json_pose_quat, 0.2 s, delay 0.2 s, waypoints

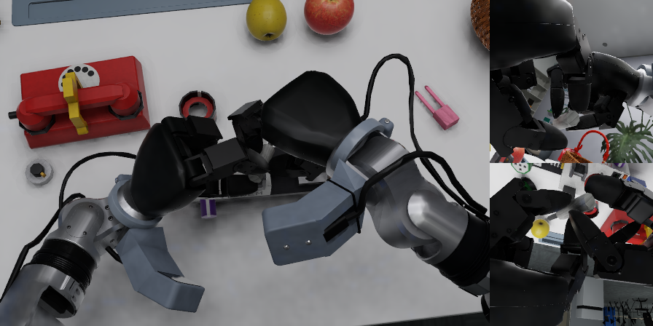R 279 -11 170, 8 27 -96, 63 73 25, 13, tips 5 74 125, 4 94 120, -41 42 60. L 257 1 173, 18 -93 -33, -9 32 -94, 28, tips 5 -65 119, 1 -107 125, -40 -49 61. Camera 54 30 776, 34 -3 -94, -8 -100 0
{"right": {"position": [0.279, -0.011, 0.170], "rotation": [0.010, -0.339, -0.930, -0.139], "gripper": 0.013, "thumb": [0.005, 0.074, 0.125], "index": [0.004, 0.094, 0.120], "middle": [-0.041, 0.042, 0.060]}, "left": {"position": [0.257, 0.001, 0.173], "rotation": [0.045, -0.089, 0.812, -0.575], "gripper": 0.028, "thumb": [0.005, -0.065, 0.119], "index": [0.001, -0.107, 0.125], "middle": [-0.040, -0.049, 0.061]}}

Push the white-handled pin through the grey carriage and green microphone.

{"right": {"rotation": [0.008, -0.340, -0.931, -0.136], "gripper": 0.000, "index": [0.004, 0.094, 0.121]}, "left": {"position": [0.258, 0.002, 0.174], "rotation": [0.048, -0.086, 0.813, -0.574], "gripper": 0.026, "thumb": [0.005, -0.066, 0.119], "index": [0.002, -0.106, 0.125]}}
